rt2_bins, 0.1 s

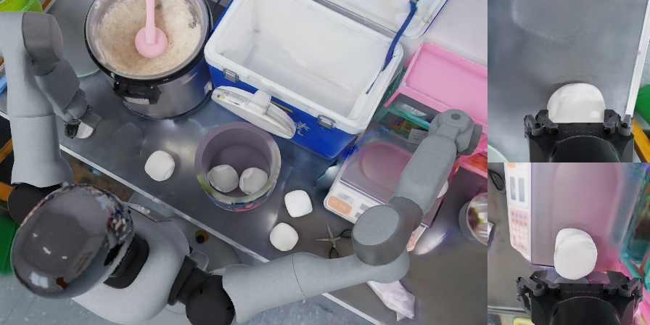R 585 -601 221, 4 -32 -95, 99 11 0, 100. L 242 497 16, -1 27 -96, -100 -4 0, 82. Camera 76 -245 1397, 23 12 -97, 48 -88 0

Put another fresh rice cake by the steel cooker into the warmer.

0 128 128 128 128 128 128 4 128 128 140 128 128 128 65
